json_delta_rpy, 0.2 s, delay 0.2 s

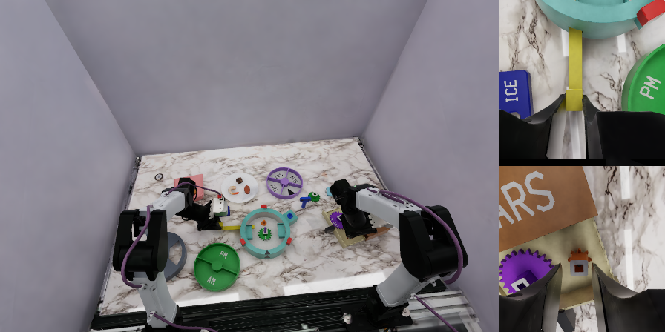R 258 -324 42, -4 -49 -87, -99 11 -2, 33. L 333 162 48, -4 -77 -64, -100 5 0, 15. Camera -100 73 882, 65 -4 -76, -9 -100 -2

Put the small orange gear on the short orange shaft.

{"right": {"grip": 0.32}, "left": {"grip": 0.01}}
